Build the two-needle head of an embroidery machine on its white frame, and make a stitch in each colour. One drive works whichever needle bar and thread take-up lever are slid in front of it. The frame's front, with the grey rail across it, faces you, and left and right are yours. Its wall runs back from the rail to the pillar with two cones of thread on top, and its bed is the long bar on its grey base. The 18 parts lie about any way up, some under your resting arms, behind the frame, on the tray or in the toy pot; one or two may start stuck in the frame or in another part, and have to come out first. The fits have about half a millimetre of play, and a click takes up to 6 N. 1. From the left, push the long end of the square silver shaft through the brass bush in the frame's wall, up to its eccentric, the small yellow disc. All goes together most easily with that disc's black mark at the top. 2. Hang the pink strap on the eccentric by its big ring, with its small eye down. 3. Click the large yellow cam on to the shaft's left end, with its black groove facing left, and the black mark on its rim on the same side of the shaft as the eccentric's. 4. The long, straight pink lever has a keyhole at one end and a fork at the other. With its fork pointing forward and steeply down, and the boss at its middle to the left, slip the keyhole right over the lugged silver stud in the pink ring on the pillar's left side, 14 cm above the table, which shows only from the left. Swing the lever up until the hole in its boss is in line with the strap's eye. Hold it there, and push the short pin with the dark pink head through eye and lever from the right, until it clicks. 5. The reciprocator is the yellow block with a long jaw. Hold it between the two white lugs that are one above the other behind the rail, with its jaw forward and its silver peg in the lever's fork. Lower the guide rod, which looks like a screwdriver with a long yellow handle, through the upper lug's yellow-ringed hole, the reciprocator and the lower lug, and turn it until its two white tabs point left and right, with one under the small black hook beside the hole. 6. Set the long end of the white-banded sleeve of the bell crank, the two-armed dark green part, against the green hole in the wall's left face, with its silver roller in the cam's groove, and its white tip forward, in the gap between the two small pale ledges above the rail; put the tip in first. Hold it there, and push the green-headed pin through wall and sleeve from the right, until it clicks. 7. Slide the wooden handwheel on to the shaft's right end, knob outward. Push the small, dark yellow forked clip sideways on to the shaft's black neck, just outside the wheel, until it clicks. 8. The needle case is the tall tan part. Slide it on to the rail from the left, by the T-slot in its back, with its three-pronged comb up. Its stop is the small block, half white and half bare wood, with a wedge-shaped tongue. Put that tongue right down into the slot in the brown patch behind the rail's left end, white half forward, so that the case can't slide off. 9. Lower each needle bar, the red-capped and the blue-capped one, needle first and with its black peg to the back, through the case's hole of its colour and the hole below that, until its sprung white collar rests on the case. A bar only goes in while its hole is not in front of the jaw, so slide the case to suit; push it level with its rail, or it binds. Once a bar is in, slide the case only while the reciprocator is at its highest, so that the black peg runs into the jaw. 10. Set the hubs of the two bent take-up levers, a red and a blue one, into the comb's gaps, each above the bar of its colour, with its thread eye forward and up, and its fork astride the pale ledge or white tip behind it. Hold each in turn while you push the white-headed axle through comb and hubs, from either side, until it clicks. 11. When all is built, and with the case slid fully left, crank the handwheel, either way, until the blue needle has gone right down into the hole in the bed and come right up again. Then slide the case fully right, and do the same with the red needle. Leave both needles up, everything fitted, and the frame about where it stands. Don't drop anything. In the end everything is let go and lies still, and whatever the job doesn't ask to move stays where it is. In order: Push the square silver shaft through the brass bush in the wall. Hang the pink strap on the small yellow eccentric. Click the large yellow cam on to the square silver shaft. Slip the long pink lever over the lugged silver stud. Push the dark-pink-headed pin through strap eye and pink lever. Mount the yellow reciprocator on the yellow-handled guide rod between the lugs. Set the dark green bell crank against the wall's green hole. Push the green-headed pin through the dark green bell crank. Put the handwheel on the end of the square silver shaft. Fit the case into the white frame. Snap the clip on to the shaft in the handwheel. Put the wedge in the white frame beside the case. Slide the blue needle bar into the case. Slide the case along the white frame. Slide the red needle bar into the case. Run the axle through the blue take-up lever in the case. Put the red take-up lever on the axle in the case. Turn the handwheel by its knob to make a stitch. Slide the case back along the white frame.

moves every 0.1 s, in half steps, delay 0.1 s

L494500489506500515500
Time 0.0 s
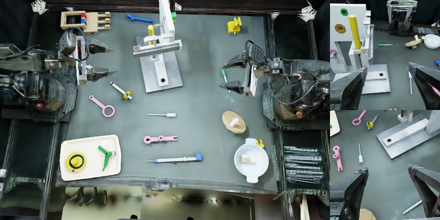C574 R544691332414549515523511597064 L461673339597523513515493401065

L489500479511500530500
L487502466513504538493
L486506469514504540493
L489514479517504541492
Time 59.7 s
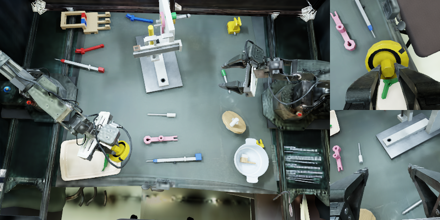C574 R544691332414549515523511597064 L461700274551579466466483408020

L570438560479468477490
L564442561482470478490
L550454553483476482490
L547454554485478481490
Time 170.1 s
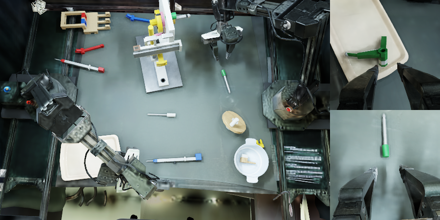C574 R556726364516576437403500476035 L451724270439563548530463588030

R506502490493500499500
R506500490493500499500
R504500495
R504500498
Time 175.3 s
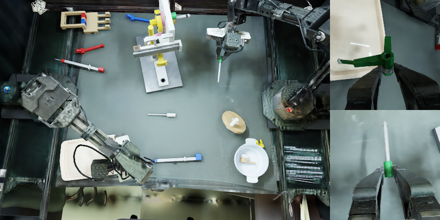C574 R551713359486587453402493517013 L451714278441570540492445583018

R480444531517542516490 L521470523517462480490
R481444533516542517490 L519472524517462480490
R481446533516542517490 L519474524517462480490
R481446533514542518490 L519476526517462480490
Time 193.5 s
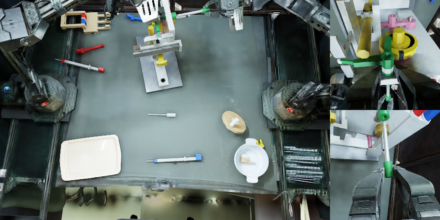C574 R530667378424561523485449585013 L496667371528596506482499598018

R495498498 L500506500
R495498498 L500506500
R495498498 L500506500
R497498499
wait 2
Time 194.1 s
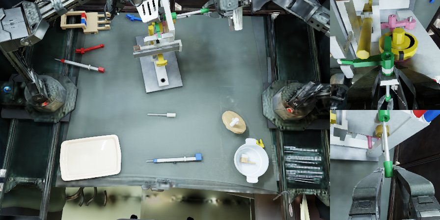C574 R530667377424561523485449585013 L496667371527596506482499598018

hold
R498500501499500503490
R495500498
R495502498
R495502498
R494504497
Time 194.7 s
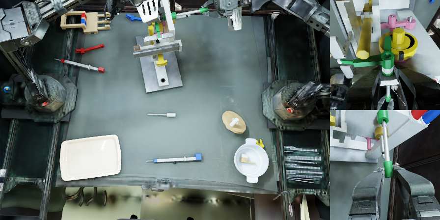C574 R529667377423560523486449585013 L496667371527596506482499598018

R495502498
R492500498
R490500498
R492500498
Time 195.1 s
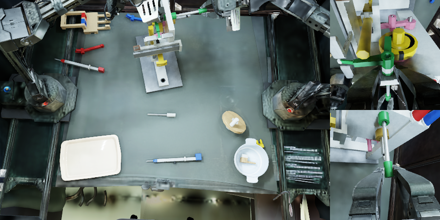C574 R528667377423560523486449585013 L496667371527596506482499598018

R496500500
hold
hold
hold
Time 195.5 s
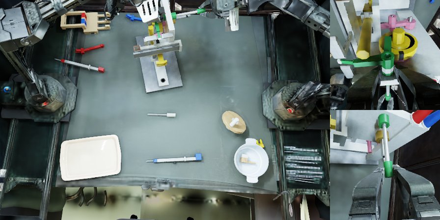C574 R527667377423560523486449585013 L496667371527596506482499598018

hold
R490502498
R479502495
R482500496
R482502496
R482500496
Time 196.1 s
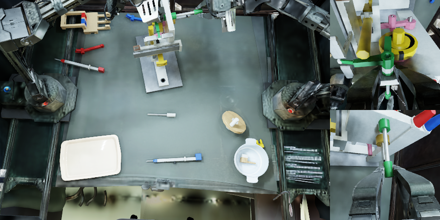C574 R524667376423560523486450585013 L496667371527596506482499598018

R483500498
R487502498
R490502498
R492500498
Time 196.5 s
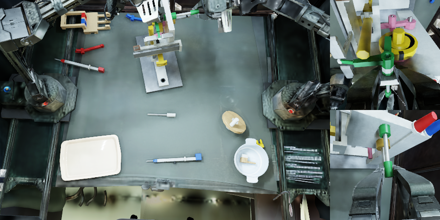C574 R521667376423560523486449585013 L496667371527596506482499598018

R495500498
R494500497
R492500498
R490500498
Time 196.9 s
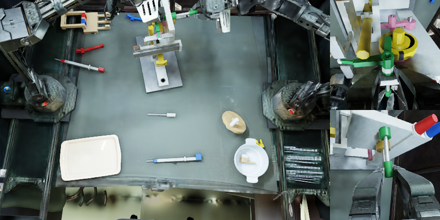C574 R520667376423560523486449585013 L496667371527596506482499598018

R489500497
R492500498
R496498497
R499500498
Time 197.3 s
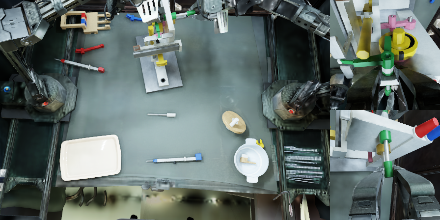C574 R519667375423560523486450585013 L496667371527596506482499598018

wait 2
R490500498
R482500496
R475498495
R475498495
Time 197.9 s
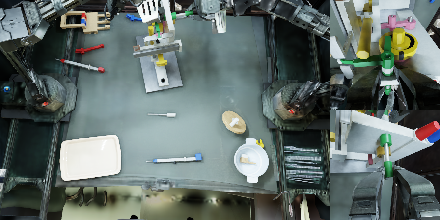C574 R517667375423560523486450585013 L496667371527596506482499598018

R482500496
R485500497
R485500497
R485498497
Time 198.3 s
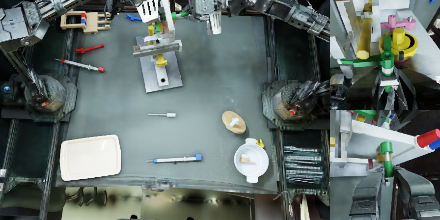C574 R513667374423560523486450585013 L496667371527596506482499598018

R487500498
R487500498
R487498498
R486498496
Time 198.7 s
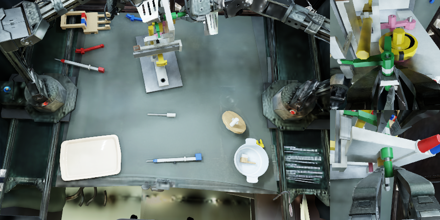C574 R511667374423560523486449585013 L496667371527596506482499598018

R490500498
R496500497
hold
hold
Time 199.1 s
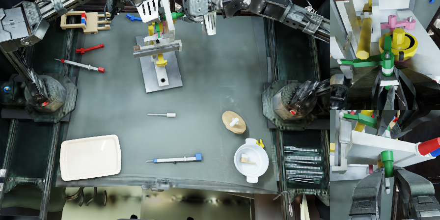C574 R510667374424560523486449585013 L496667371527596506482499598018

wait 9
R497502499
R495500498
R495500498
R495500498
R496500500
R496500500
R495500498
R496500500
R496500500
R496500500
R496500500
R496500500
R496500500
R495500498
R495500498
R497500499
R500500500
R500500500500500500515 L500500500500500500515
R500500500500500500515 L500500500500500500514
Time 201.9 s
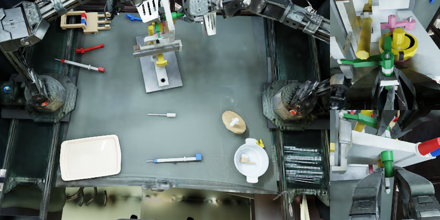C574 R510667374424560523486449585014 L496667371527596506482499598020

R500500500500500500512 L500500500500500500512
L496498497
R504498503 L496498497
R504498503 L496498497
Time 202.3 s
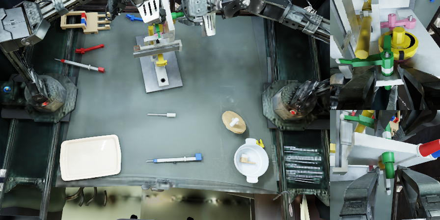C574 R510667373423560523486449585026 L497668371527596506482499598031

R504500503 L497498499
R513492500 L493484499
R520484496 L492472498
R536470492 L490452498
R550460492 L487438498
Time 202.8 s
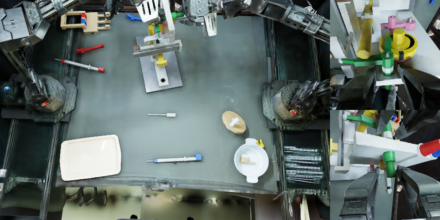C574 R511666372424561522485450585026 L495666371526596505482500598031

R539472493 L490456498
R524488499 L495476503
R512502501 L500490504
R507502501 L500492504
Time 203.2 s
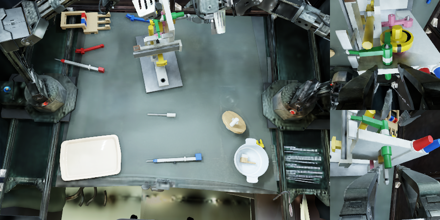C574 R515662371423560523485449585026 L494660370527596505482499598031

R508500502 L500494504
R508500502 L500496504
R507500501 L500498504
L500498504
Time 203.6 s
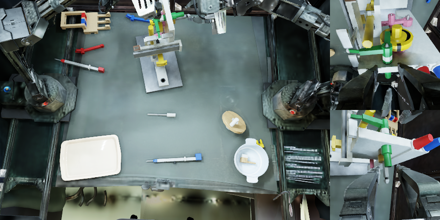C574 R516662371424560523486449585026 L494659370527596505482499598031

hold
hold
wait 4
R501486481506494506500 L471496504499500503500
R503472462513486511500 L440490511500500504500
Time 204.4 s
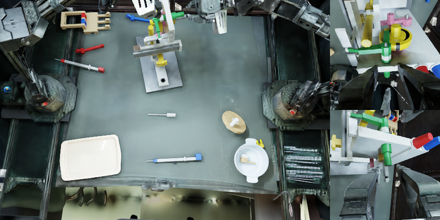C574 R517661371423560523486449585026 L494659371527596506482499598031

R503462451516482517500 L423486513502502504500
R495462444517480518500 L417490514503502505500
R491464444517480518500 L414498514501502506500
R489466445516480517500 L415504515502500508500
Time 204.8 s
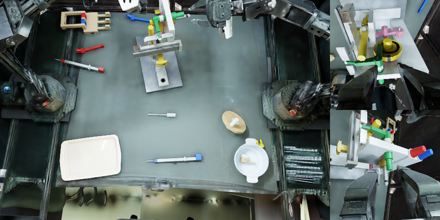C574 R518654363415549521483438577026 L480657373525597506483498599031

R488466447517482518500 L418514521502500508500
R486466448517484520500 L420522524500502509500
R484468452517486518500 L423526525500502509500
R482468453517486518500 L427534529500502509500
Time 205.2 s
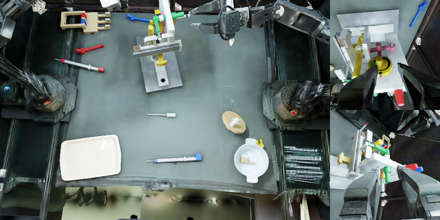C574 R516648356409537517484428567026 L466659378520598507484496599031

R481468456517488520500 L431540532501502511500
R480470458517490520500 L436544534501502511500
R479472461517492520500 L438548537500502509500
R477474465519496519500 L442552540500502509500
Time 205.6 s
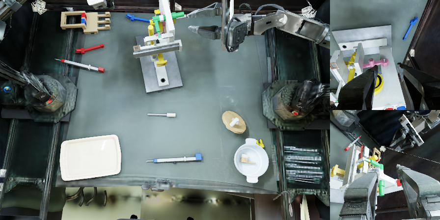C574 R514642350404525516488419558026 L457664383516598507485495599031

R477476465519498519500 L445554538498502510500
R474484468521502514500 L445556538498502510500
R473492474520508512500 L448560539498502508500
R471498479523510508500 L449558541499502507500
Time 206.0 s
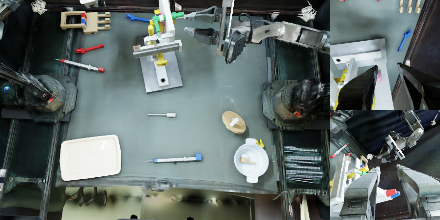C574 R511636345403510520500411545026 L446674391512599507487495599031

R467516481522512499500 L450562538498502508500
R468534487522514491500 L451566535498504508500
R469542489516516487500 L451566535496504509500
R473552487509516482500 L449566536496504509500
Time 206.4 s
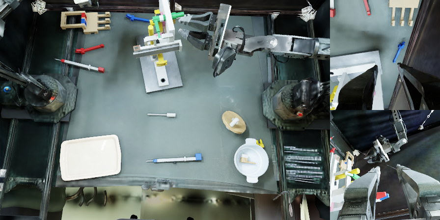C574 R507638343405507530502404529026 L438682398509599507489494599031

R476554485511514478500 L447568533496502509500
R478552484511514478500 L448568530496502509500
R481552481511512478500 L446568526495502507500
R483550480512510476500 L444570523495504507500
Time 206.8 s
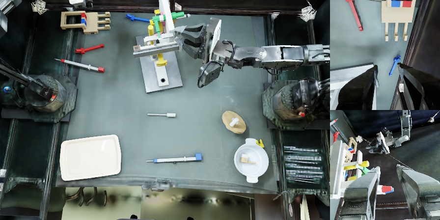C574 R505646343409515539494403523026 L431691404506600506490495599031

R484546479514508475500 L442568519495504507500
R486548478512506476500 L441568513495504507500
R489548474511504474500 L438568508492504506500
R489546474511504474500 L438568506492504506500
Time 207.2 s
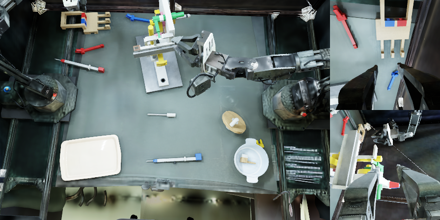C574 R505656341416527547478404516026 L420702408503600503493497600031

R489546472511502474500 L436566498492504506500
R494544472513502473500 L435566489494504506500
R494542472513500473500 L437564484494504506500
R498548467513500468500 L459544486496502505500
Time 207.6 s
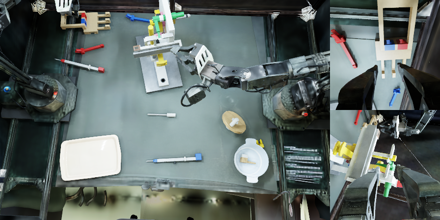C574 R505665338423537552462408510026 L410712408501600501495499600031

R501558463514498463500 L480524488
R505562459515498460500 L494514489
R507562458514496459500 L497512490
R512558458514496459500 L497512490
